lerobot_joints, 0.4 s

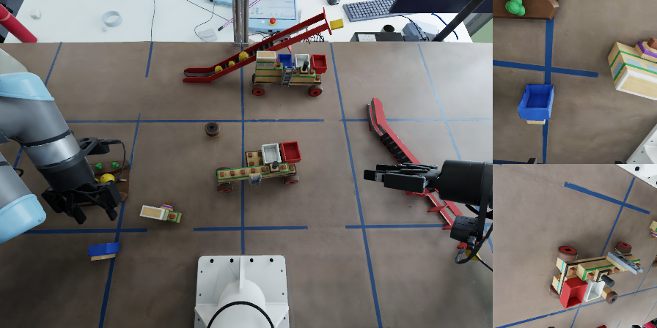R joints 24 -111 127 -19 94 -112, 308 -300 258, 35 63 -69, -32 77 55, 72. L joints -41 -100 -120 -58 -150 -43, 227 348 179, -63 -5 -78, 8 -100 1, 72. Camera 184 -5 699, 32 -2 -95, -3 -100 1
{"right_j1.pos": 24.4, "right_j2.pos": -111.1, "right_j3.pos": 126.9, "right_j4.pos": -18.9, "right_j5.pos": 93.7, "right_j6.pos": -111.7, "right_grip.pos": 82, "left_j1.pos": -40.5, "left_j2.pos": -99.5, "left_j3.pos": -120.3, "left_j4.pos": -58.2, "left_j5.pos": -150.1, "left_j6.pos": -42.7, "left_grip.pos": 83}

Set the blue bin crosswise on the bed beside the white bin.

{"right_j1.pos": 24.4, "right_j2.pos": -111.1, "right_j3.pos": 126.9, "right_j4.pos": -18.9, "right_j5.pos": 93.7, "right_j6.pos": -111.7, "right_grip.pos": 81, "left_j1.pos": -38.4, "left_j2.pos": -91.5, "left_j3.pos": -111.8, "left_j4.pos": -69.8, "left_j5.pos": -154.2, "left_j6.pos": -40.2, "left_grip.pos": 82}
